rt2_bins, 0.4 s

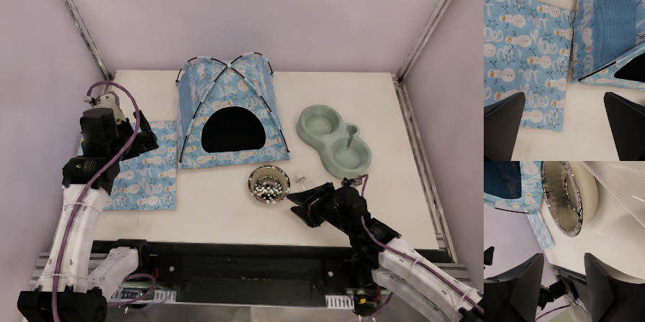R 181 -123 93, 67 54 -50, -38 -32 -87, 45. L 284 308 242, 83 6 -56, 22 -95 22, 89. Camera -181 8 945, 50 3 -87, 3 -100 -1

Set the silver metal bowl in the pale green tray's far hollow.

0 128 128 127 128 127 128 128 128 128 128 128 128 128 0
